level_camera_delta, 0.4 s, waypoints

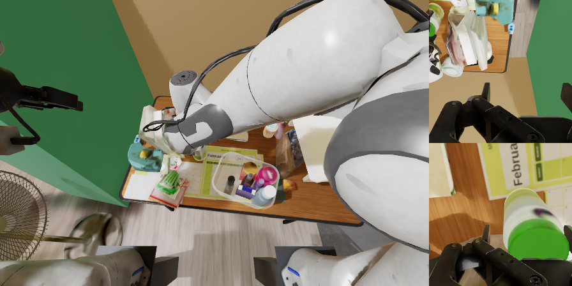R -81 634 366, 0 100 0, -30 0 -95, 88. L -351 299 276, 1 87 50, -100 -1 4, 87. Camera 708, -1 86 51, 100 1 0

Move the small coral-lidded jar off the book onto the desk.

R512423502499500499500
